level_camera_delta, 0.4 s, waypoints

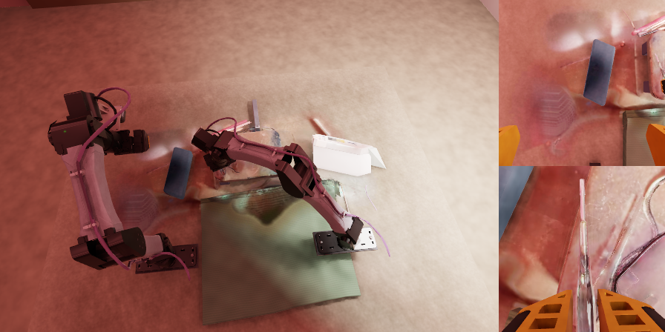R -135 913 484, -17 95 27, 90 4 44, 15. L -372 648 408, -5 89 46, 99 0 11, 93. Camera 948, -1 89 46, 100 2 0

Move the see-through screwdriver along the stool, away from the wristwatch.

R497501500504511497485
